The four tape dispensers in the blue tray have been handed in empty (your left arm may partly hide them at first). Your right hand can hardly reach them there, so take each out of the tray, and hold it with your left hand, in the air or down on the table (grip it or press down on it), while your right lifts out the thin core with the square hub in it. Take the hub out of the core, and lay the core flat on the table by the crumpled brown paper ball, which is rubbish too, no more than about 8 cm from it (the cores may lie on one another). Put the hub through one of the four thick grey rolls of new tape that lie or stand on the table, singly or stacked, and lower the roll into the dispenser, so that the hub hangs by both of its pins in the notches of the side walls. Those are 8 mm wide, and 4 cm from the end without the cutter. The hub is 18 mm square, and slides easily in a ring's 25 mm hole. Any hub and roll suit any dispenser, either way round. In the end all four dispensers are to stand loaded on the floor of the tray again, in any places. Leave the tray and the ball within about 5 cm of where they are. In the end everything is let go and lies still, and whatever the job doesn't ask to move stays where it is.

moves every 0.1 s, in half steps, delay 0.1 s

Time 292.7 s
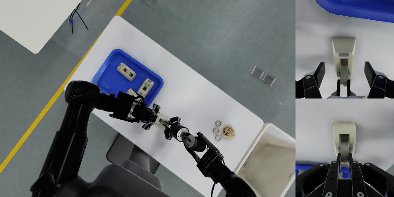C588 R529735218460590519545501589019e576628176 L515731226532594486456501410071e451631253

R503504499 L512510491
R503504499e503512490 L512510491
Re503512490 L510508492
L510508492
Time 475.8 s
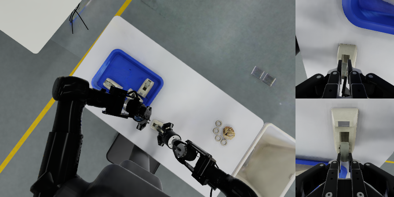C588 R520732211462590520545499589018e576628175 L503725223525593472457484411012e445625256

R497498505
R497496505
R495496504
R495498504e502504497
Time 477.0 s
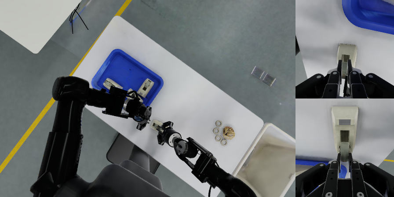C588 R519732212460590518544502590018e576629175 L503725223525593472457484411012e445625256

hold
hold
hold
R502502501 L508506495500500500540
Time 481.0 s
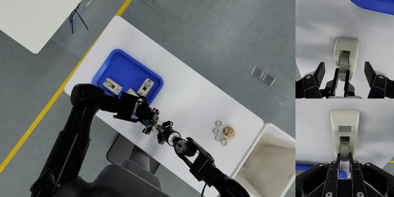C588 R520737212460590518544501590024e575636171 L513733217525592471457484411071e454633251

hold
hold
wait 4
R504490500
R508480498
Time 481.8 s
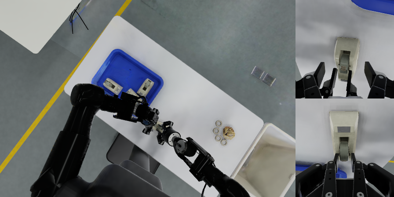C588 R520737212460590518544502590029e576636171 L513733217525592471457484411071e454633251

R514474497
R521470492
R527468490
R529468490
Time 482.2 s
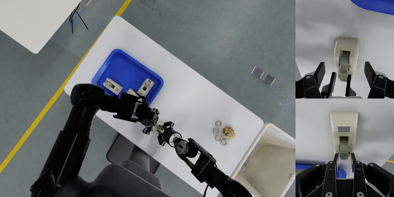C588 R521735211460590518544502590029e577634170 L513733217525592471457484411071e454633251

R532468489
R533468487
R533468487
R534468485
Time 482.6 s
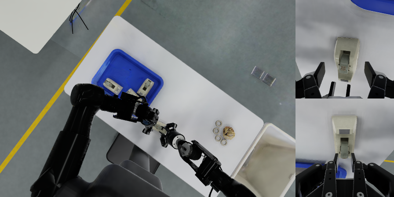C588 R524732210460590518544502590029e581631169 L513733217525592471457484411071e454633251

R534468485
R535468484
R535468484
R535468481
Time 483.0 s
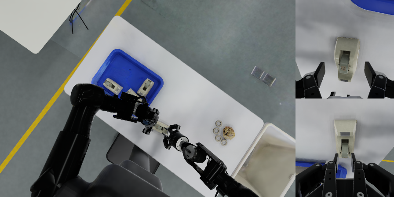C588 R528728208460590518544501590029e584628166 L513733217525592471457484411071e454633251

R535468481
R535468481
R527476486
R520482491
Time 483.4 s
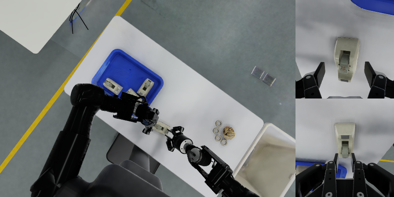C588 R532725206460590518544501590029e587625164 L513733217525592471457484411071e454633251

R511488493
R508492495
R505496496
R504496498
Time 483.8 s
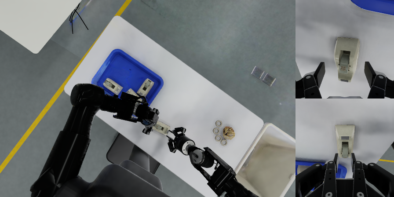C588 R533723206460590518544501590029e589623163 L513733217525592471457484411071e454633251

hold
hold
hold
hold
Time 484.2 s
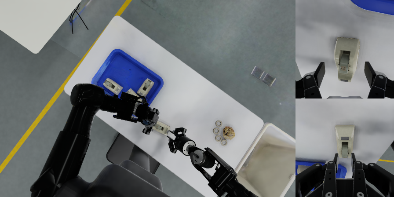C588 R534723205460590518544502590029e589623163 L513733217525592471457484411071e454633251

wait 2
L513510489508500498500
L528520480516500493500
L542528472524498491500
L551534461526498488500
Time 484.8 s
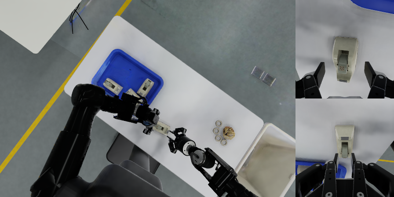C588 R534723205460590518544502590029e589623163 L514734217526593474457487411071e455634251

L552542463523498488500
L548550466521498489500
L540554472514498492495
L531554479510498494495
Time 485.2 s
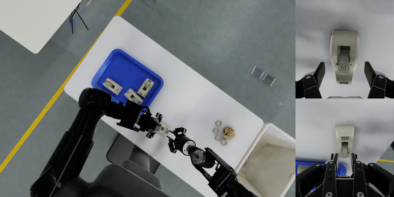C588 R534723205460590518544502590029e589623163 L520739213530594484458498409070e458639246

L522546483507498497500
L515538486e508538467
L511528490503500499491e503530476
L507518492501500498491
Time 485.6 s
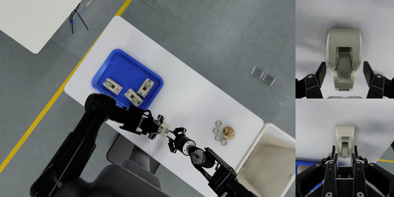C588 R534723205460590518544502590029e589623163 L522743212531594486458501409066e460643243

L506510494500500500494
L504506493
L503504495
L501504494
